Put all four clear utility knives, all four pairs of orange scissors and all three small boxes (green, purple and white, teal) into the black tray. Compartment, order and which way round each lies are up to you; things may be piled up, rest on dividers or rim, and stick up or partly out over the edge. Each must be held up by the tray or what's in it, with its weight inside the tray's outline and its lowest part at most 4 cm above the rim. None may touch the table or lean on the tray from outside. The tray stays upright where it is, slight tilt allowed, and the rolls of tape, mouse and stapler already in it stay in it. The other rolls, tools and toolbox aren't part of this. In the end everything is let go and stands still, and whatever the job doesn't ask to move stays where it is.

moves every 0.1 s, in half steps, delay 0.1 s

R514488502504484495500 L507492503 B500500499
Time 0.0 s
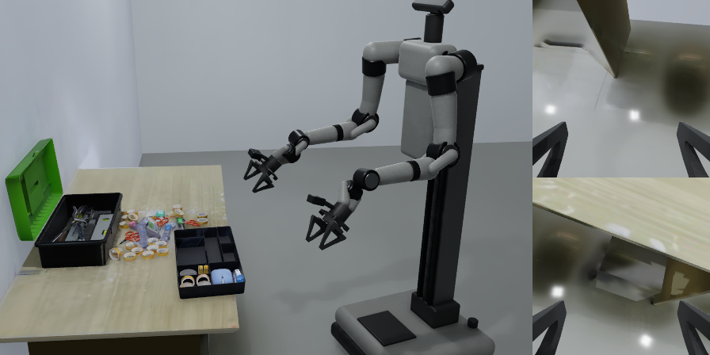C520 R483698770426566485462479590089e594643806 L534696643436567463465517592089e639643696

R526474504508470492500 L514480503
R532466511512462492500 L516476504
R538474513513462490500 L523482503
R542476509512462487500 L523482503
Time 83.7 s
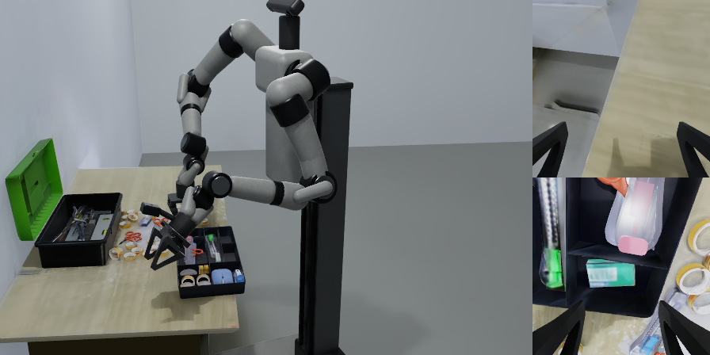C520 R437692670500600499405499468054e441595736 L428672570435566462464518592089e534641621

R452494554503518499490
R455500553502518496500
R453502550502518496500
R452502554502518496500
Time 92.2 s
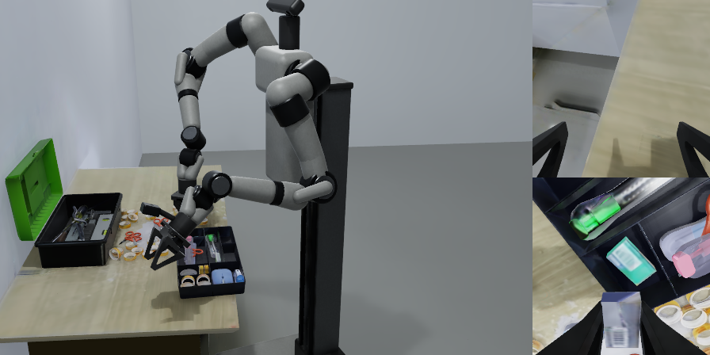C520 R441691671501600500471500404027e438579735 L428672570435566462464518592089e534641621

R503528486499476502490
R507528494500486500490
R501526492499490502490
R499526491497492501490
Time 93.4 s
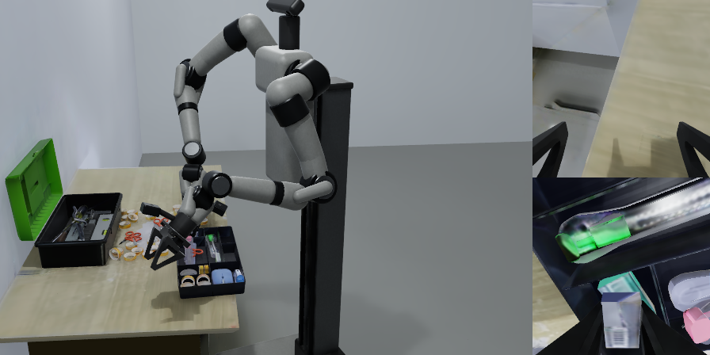C520 R442702671500600502484502401027e438586730 L428672570435566462464518592089e534641621

R497502490496498500510
R497502490
R499502493
R497502497
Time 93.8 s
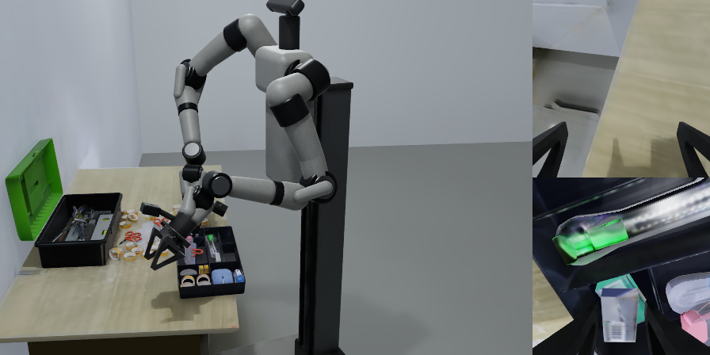C520 R442702670500600501485501401036e438587730 L428672570435566462464518592089e534641621

R500500496
R500500496
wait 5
R500474500500504500500
R500448500501510503500
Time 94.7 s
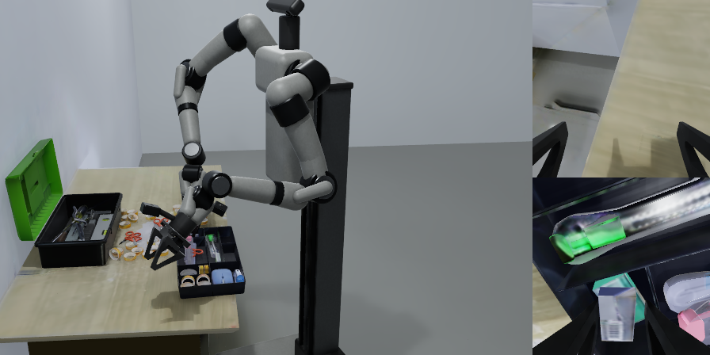C520 R442702669500600500485500401036e438586731 L428672570435566462464518592089e534641621

R485436500500524504500
R465442507501536507500
R444466516501542507520
R436484513502540505520
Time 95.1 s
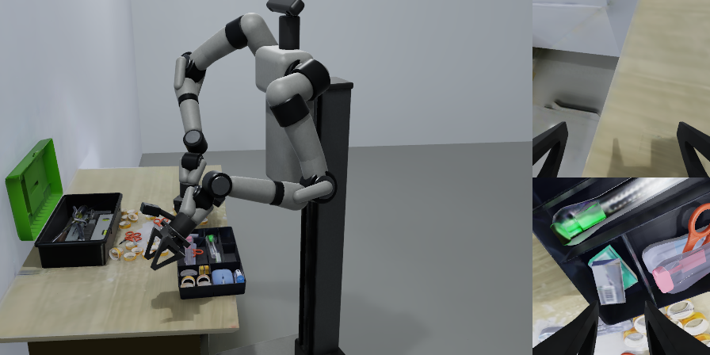C520 R437690667496600497466496406045e438581734 L428672570435566462464518592089e534641621

R435498512500540504512
R438506514500542504500
R439508518500542504500
R436506513498542504500
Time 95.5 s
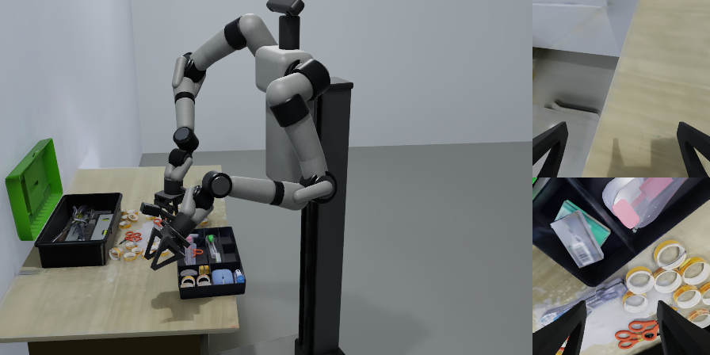C520 R425689667492600497445493416056e438582735 L428672570435566462464518592089e534641621

R435506512496542505500
R436506513496542505500
R442508511497540503500
R440508510497540503500
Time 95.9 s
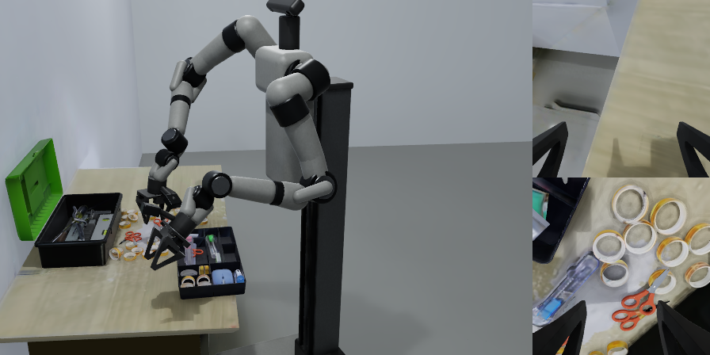C520 R409689668486599497422487438056e438587735 L428672570435566462464518592089e534641621

R441508506496540505500
R449508503494536504500
R471510503497524501500
R484522507498516499500
